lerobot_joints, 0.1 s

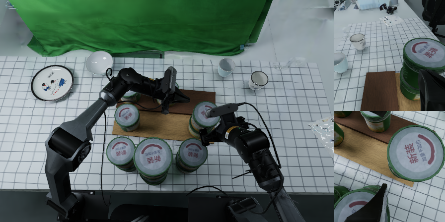R joints 22 64 -57 -5 53 2, 251 -196 221, 45 18 -87, 35 -94 0, 97. L joints -28 117 -100 -66 62 94, 349 -94 222, -7 -90 -43, -99 10 -4, 0. Camera 12 -29 938, 38 0 -93, 4 -100 2
{"right_j1.pos": 22.1, "right_j2.pos": 64.1, "right_j3.pos": -57.3, "right_j4.pos": -5.1, "right_j5.pos": 53.0, "right_j6.pos": 2.4, "right_grip.pos": 99, "left_j1.pos": -28.0, "left_j2.pos": 116.6, "left_j3.pos": -99.5, "left_j4.pos": -66.4, "left_j5.pos": 62.0, "left_j6.pos": 94.3, "left_grip.pos": 0}

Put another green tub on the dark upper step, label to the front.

{"right_j1.pos": 24.1, "right_j2.pos": 65.3, "right_j3.pos": -53.9, "right_j4.pos": -7.6, "right_j5.pos": 47.7, "right_j6.pos": 7.1, "right_grip.pos": 100, "left_j1.pos": -29.0, "left_j2.pos": 117.8, "left_j3.pos": -99.6, "left_j4.pos": -64.1, "left_j5.pos": 60.5, "left_j6.pos": 94.2, "left_grip.pos": 0}
